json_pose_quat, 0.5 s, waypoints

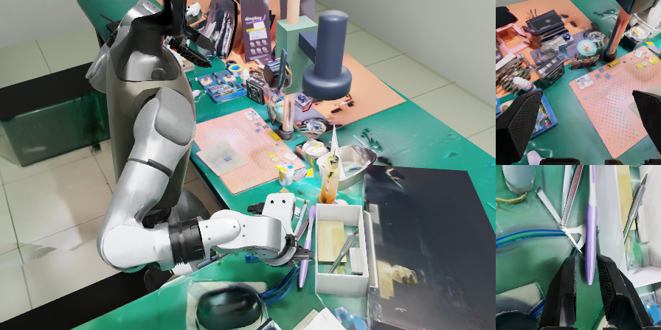R 163 -259 58, 47 29 -83, 81 -51 28, 17. L 168 275 174, 75 -33 -57, -38 -93 4, 82. Camera -66 -723 731, 23 71 -67, 95 -32 -2
{"right": {"position": [0.163, -0.259, 0.058], "rotation": [0.002, -0.819, -0.495, -0.290], "gripper": 0.017}, "left": {"position": [0.168, 0.275, 0.174], "rotation": [0.104, 0.871, -0.162, 0.452], "gripper": 0.082}}

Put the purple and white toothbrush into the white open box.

{"right": {"position": [0.183, -0.261, 0.022], "rotation": [-0.010, -0.821, -0.497, -0.281]}}
